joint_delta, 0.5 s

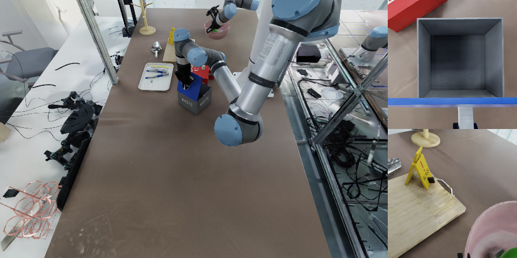R joints 11 -84 137 -130 67 125, 315 -398 182, 43 -53 -73, -66 -74 14, 5. L joints -46 -118 -114 -75 -122 72, 455 252 210, -2 -2 -100, -79 61 0, 15. Camera 377 1125 1005, 2 -58 -81, -100 -3 0

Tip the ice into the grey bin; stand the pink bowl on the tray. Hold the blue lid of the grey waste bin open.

R502503508491501498495 L486506511480470509485
